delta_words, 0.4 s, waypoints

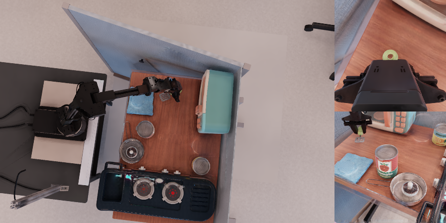R 33 1101 210, 23 97 7, 37 -2 -93, 21. Camera 1155, 0 99 12, 100 0 0

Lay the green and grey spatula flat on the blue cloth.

R left 92 down 1 near 20 ccw 1 tipright 1 close 21
